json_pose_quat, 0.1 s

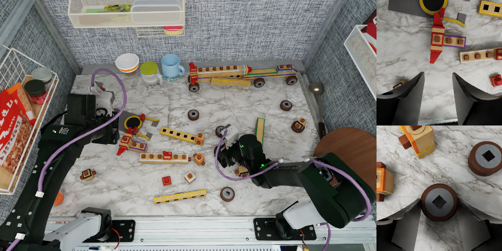R 288 -113 23, 67 56 -49, 64 -77 -1, 52. L 270 272 202, 64 -9 -77, -14 -99 0, 40. Camera -117 3 859, 54 1 -84, -1 -100 -2
{"right": {"position": [0.288, -0.113, 0.023], "rotation": [0.173, -0.813, -0.293, -0.472], "gripper": 0.052}, "left": {"position": [0.270, 0.272, 0.202], "rotation": [0.025, 0.937, -0.067, 0.342], "gripper": 0.040}}

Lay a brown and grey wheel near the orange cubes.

{"right": {"position": [0.289, -0.122, 0.017], "rotation": [0.167, -0.817, -0.275, -0.479], "gripper": 0.011}, "left": {"position": [0.270, 0.271, 0.202]}}
